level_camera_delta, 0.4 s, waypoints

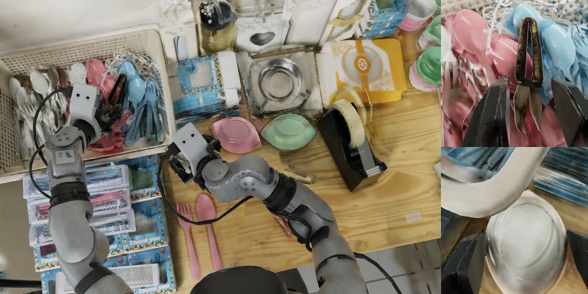R -68 878 229, -44 73 53, 77 1 64, 69. L -233 863 323, 28 61 74, 95 -8 -29, 35. Camera 907, 0 97 26, 100 0 0

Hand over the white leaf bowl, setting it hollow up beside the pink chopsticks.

R506492495500500500494 L498487496500500499501
